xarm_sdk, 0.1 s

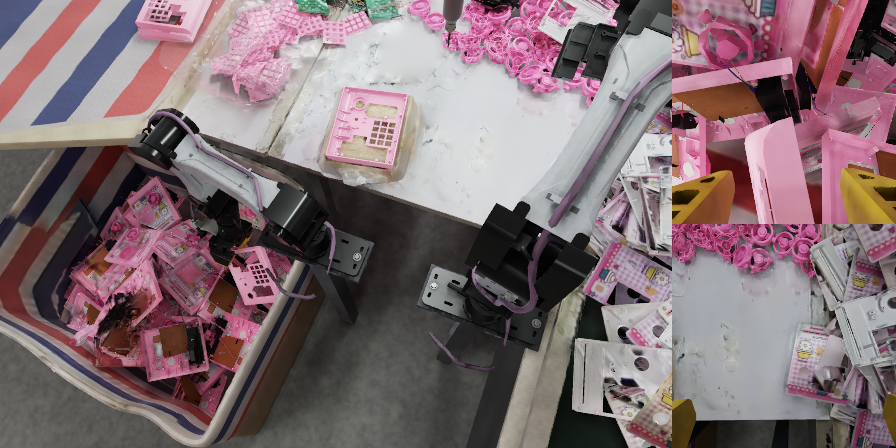R 270 -200 299, 46 2 -89, 0 -100 -2, 94. L -16 446 -329, -39 2 -92, 92 -2 -39, 56. Camera -226 -91 863, 30 24 -92, 39 -91 -12
right.set_servo_cartesian([270.3, -200.5, 299.1, -178.4, -27.3, -0.6])
right.set_gripper_position(850)
left.set_servo_cartesian([-16.1, 445.8, -328.6, -157.3, -0.6, 88.6])
left.set_gripper_position(501)

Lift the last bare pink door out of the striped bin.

right.set_servo_cartesian([270.2, -200.4, 299.1, -178.4, -27.3, -0.6])
left.set_servo_cartesian([-25.6, 446.0, -341.5, -156.3, 0.0, 87.5])
left.set_gripper_position(491)
